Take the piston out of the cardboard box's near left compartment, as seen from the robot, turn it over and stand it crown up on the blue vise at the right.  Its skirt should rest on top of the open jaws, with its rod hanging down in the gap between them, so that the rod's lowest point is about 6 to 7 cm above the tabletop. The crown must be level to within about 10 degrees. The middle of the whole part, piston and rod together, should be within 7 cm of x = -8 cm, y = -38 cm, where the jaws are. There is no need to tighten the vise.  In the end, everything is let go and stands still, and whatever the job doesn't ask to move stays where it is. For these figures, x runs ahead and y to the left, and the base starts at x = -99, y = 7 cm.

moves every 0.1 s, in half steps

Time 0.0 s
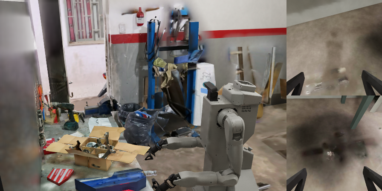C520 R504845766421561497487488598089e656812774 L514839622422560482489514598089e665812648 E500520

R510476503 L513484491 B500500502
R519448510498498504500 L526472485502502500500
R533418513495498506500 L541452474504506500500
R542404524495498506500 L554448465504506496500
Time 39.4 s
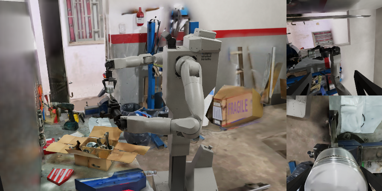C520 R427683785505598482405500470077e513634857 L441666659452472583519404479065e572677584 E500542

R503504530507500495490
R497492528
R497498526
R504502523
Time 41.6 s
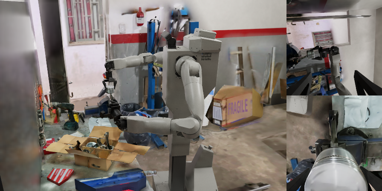C520 R427684789507599485405502470077e514633858 L441666659452472583519404479065e572677584 E500542

R502512498
R500510498
R500510498e500486502
R500512496e500484504
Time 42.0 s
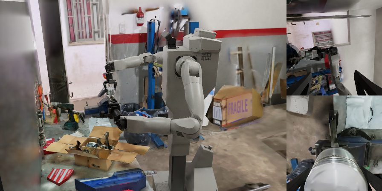C520 R428689790508598485405503469077e514633858 L441666659452472583519404479065e572677584 E500542

R498500498498498502490
R492492499
R494496499
R498500500
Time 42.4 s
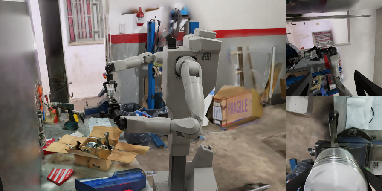C520 R428690790507598484405502468077e515632858 L441666659452472583519404479065e572677584 E500542

R498506500
R498510500
R498510502
R498510504e496488500
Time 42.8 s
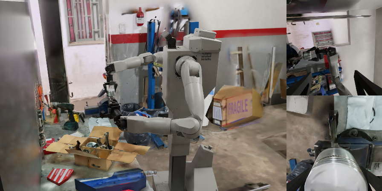C520 R428692790507598484405502468077e515632858 L441666659452472583519404479065e572677584 E500542

R496510504e496488500
R494498503
R491492507
R491498509
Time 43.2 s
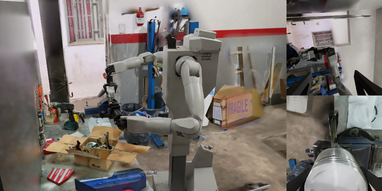C520 R428695791507598484405502468077e515632858 L441666659452472583519404479065e572677584 E500542

R493500507
R495502508
R495506510
R495506508
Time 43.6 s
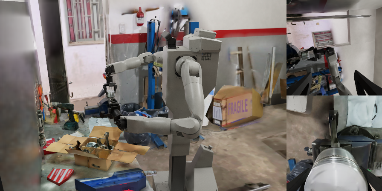C520 R427696793507598484405502468077e515632859 L441666659452472583519404479065e572677584 E500542

R495508508
R495508508
R495506506
R497508506
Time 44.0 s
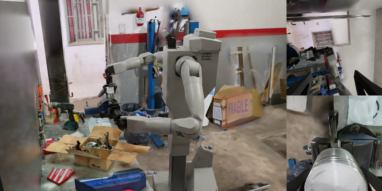C520 R427697794507598484405502468077e515632859 L441666659452472583519404479065e572677584 E500542

R498510504
R498510502e496490500
R498512502e494492497
R496504502
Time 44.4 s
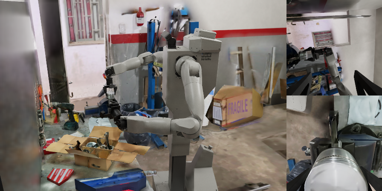C520 R427700794507598484405502468076e515631859 L441666659452472583519404479065e572677584 E500542

R496506500
R498508500
R500512500
R500510500
R500510500
R500510500
R500510500
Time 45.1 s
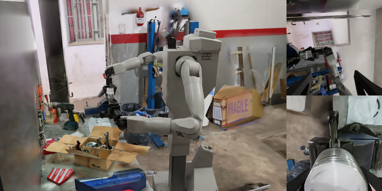C520 R426700795506598483405501468077e515632859 L441666659452472583519404479065e572677584 E500542

R502508500
R502506500
hold
hold
hold
R500500500
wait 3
R500500500500500500514
R500500500500500500514
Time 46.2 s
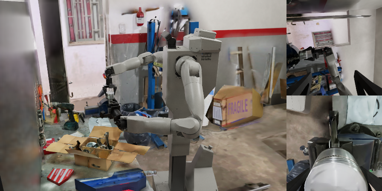C520 R426700795506598483405501468077e515632859 L441666659452472583519404479065e572677584 E500542

R500500500500500500512
R508498501
R504494502
R502494502
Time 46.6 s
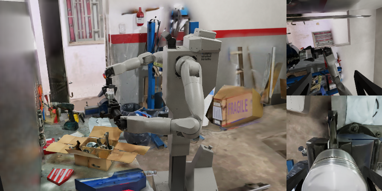C520 R425701795506598483405500468088e515632858 L441666659452472583519404479065e572677584 E500542

R500494502
R500480500
R500466500
R498442500
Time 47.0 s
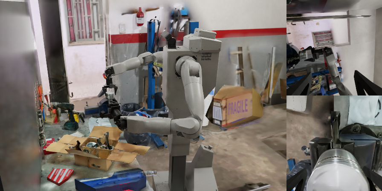C520 R427699795508598484405502468088e515631859 L441666659452472583519404479065e572677584 E500542

R494420501
R492404501
R494402501
R496418500
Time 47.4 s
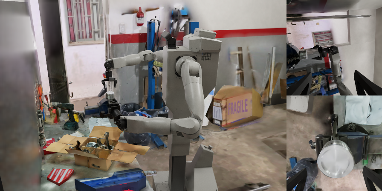C520 R426682795507598484405501468088e515627860 L441666659452472583519404479065e572677584 E500542

R496434500
R498464498
R500484498
R502494500
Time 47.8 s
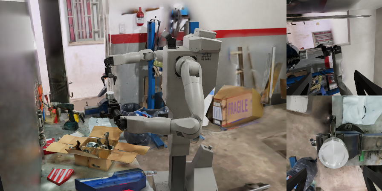C520 R425676795506598483405500468088e515625860 L441666659452472583519404479065e572677584 E500542

hold
hold
hold
hold
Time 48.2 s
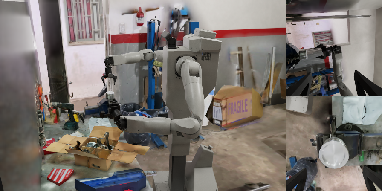C520 R425676795506598483405500468088e515625860 L441666659452472583519404479065e572677584 E500542

hold
hold
hold
hold
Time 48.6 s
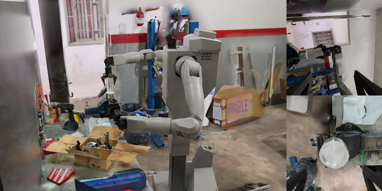C520 R425676795506598483405500468088e515625860 L441666659452472583519404479065e572677584 E500542

hold
hold
hold
hold
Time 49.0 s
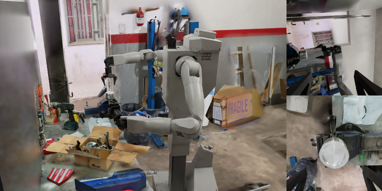C520 R425676795506598483405500468088e515625860 L441666659452472583519404479065e572677584 E500542

hold
hold
hold
hold
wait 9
done
